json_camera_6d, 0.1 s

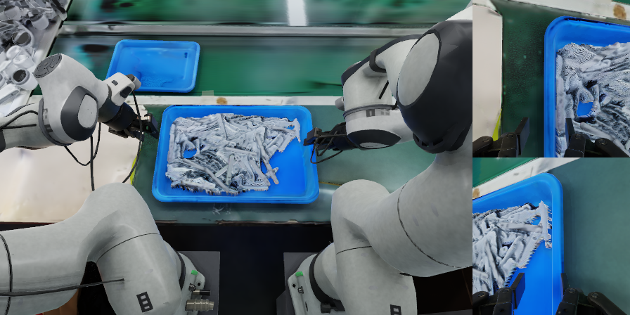R 230 -39 986, -46 13 88, 87 24 42, 46. L -257 -63 971, 36 35 87, 93 -16 -33, 46. Camera 923, -1 -47 -88
{"right": {"position": [0.230, -0.039, 0.986], "rotation": [0.154, -0.961, 0.228, 0.875, 0.240, 0.421], "gripper": 0.046}, "left": {"position": [-0.257, -0.063, 0.971], "rotation": [-0.027, -0.924, 0.381, 0.932, -0.162, -0.326], "gripper": 0.046}}

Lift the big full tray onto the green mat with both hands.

{"right": {"position": [0.247, -0.067, 0.939], "rotation": [0.119, -0.967, 0.225, 0.922, 0.192, 0.336], "gripper": 0.046}, "left": {"position": [-0.253, -0.079, 0.946], "rotation": [-0.021, -0.924, 0.381, 0.918, -0.169, -0.359], "gripper": 0.046}}
